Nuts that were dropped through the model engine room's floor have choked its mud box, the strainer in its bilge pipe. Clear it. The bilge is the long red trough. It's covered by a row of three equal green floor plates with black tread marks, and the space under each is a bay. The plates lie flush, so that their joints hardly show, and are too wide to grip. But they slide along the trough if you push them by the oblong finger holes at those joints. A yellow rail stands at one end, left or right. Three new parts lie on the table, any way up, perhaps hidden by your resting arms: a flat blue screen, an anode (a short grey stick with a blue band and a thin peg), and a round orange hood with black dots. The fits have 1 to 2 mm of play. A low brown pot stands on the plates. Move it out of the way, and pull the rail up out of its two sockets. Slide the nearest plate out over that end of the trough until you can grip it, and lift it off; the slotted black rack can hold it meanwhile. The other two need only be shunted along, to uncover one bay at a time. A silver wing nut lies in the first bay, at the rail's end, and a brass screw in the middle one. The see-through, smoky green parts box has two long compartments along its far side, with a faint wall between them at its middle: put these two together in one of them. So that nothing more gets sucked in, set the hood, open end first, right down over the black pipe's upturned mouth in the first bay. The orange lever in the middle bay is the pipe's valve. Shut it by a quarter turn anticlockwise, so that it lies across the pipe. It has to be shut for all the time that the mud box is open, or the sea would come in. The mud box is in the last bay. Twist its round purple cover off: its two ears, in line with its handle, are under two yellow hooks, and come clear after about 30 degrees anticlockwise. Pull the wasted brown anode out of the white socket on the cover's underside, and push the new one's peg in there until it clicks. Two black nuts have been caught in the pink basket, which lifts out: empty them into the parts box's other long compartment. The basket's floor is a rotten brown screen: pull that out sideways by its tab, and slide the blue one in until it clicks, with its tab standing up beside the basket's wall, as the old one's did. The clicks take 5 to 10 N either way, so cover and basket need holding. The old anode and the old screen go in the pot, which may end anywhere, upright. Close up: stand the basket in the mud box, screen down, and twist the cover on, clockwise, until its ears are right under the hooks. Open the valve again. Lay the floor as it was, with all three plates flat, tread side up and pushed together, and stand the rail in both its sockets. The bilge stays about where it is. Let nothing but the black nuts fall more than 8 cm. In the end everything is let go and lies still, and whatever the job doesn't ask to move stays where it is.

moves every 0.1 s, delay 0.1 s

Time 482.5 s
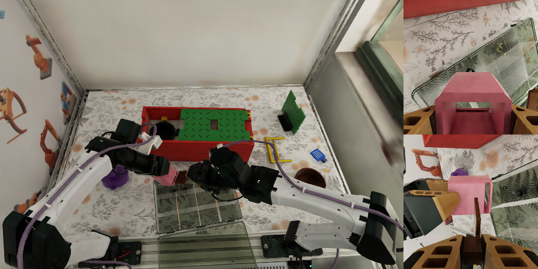C557 R491673329424558530556581483014 L469683338555583512582449475054

R499504501 L496505499499500503490
R499504500 L496505499499500503490
R499504500 L496505499499500503490
R499504500 L496505499499500503490
R499504500 L497504499
R499504500 L497504499
R499504500 L498503498
